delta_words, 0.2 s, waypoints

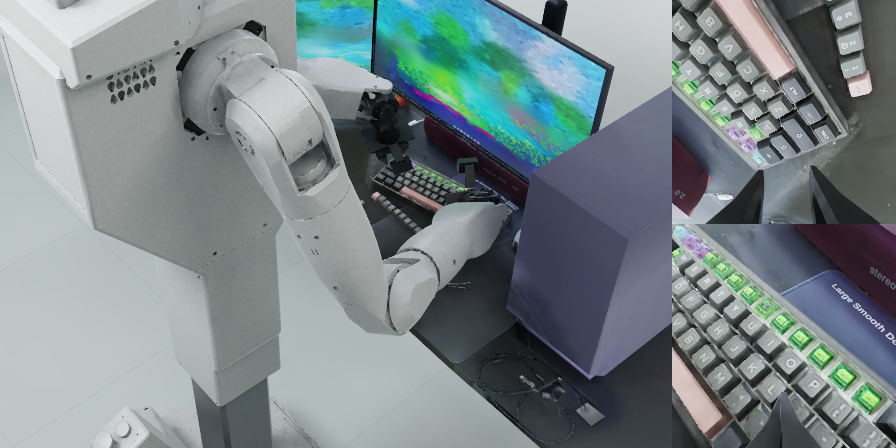R 278 1526 1617, -10 63 77, 99 1 12, 0. L 125 1472 1712, 15 96 24, -94 21 -27, 28. Base. Camera 1563, 0 70 71, 100 0 0

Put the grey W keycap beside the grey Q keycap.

R left 2 down 9 tipnear 2 cw 1 tipright 1 L right 11 down 2 away 10 tipnear 3 ccw 7 tipright 1 open 2
